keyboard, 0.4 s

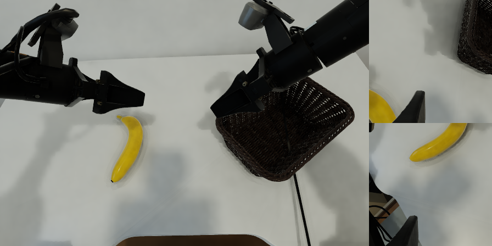R 69 261 216, -68 74 0, 48 45 75, 100. L -118 256 224, 70 64 31, 69 -48 -55, 100. Camera 486, -3 84 54, 100 3 0

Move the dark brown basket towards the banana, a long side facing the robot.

R> d38 f12 w14 i1 e3 l2 x12
